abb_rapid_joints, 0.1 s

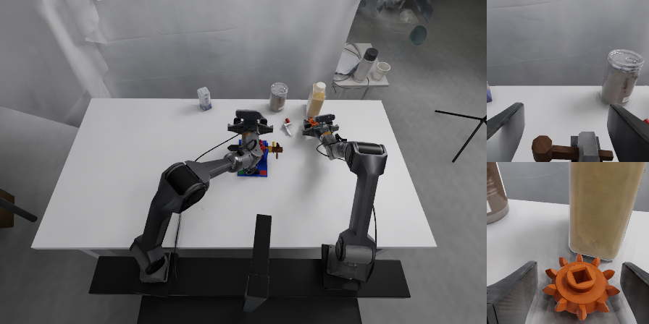R joints 10 140 -74 -21 -40 10, 593 -302 24, 93 15 -34, 16 -99 0, 69. L joints -49 119 -84 -79 -45 60, 481 -10 184, 97 -4 -26, -5 -100 -1, 63. Camera -173 38 927, 52 -2 -85, -1 -100 2
T_ROB_R: MoveAbsJ [9.5,139.9,-74.3,-20.9,-39.5,9.9], vmax, fine, tool0;
T_ROB_R: g_MoveTo 68.7;
T_ROB_L: MoveAbsJ [-48.6,118.8,-83.7,-79.0,-45.1,59.7], vmax, fine, tool0;
T_ROB_L: g_MoveTo 63.3;

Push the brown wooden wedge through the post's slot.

T_ROB_R: g_MoveTo 69.5;
T_ROB_L: MoveAbsJ [-48.7,119.7,-82.2,-77.1,-45.5,57.0], vmax, fine, tool0;
T_ROB_L: g_MoveTo 63.4;
